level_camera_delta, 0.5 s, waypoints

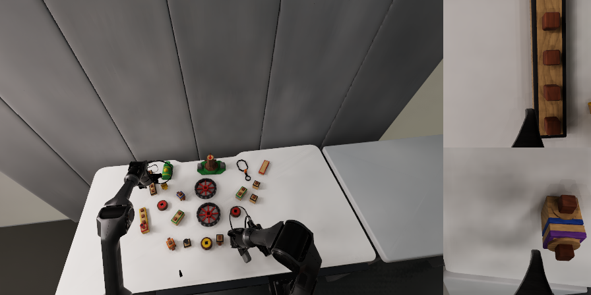R 161 934 295, 54 80 25, -42 0 91, 45. L -392 948 570, -8 97 23, 93 -1 37, 45. Camera 1007, -2 76 65, 100 3 0

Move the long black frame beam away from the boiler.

R500500500500500500501 L495499503502500502501
